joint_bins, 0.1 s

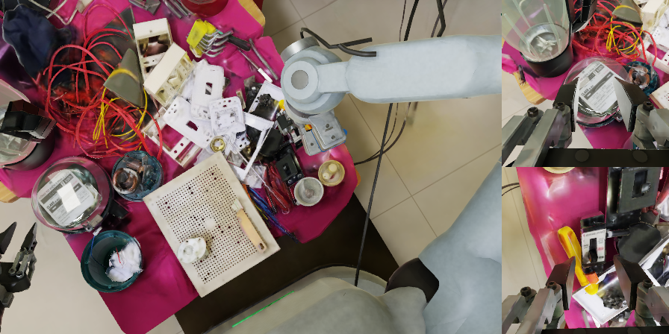R joints 67 36 -118 121 -10 25 -55, 341 -249 90, 1 0 -100, 10 100 0, 40. L joints 149 -21 -114 -135 -81 38 9, 395 266 242, 65 -40 -64, -53 -85 0, 33. Camera 194 -57 1060, 12 -7 -99, -50 -87 0

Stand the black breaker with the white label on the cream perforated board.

124 129 128 127 125 126 130 102 128 128 128 128 128 128 128 84
